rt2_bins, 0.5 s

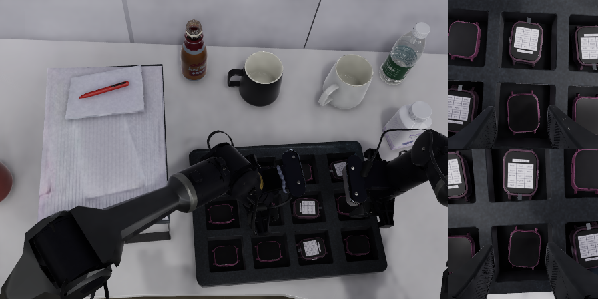R 278 -275 71, -3 31 -95, 100 4 -2, 47. L 267 -108 71, 7 -39 -92, -99 -16 -1, 46. Camera -14 21 933, 41 -5 -91, 1 -100 6

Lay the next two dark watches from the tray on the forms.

0 128 128 128 128 128 128 135 127 128 129 128 128 129 136
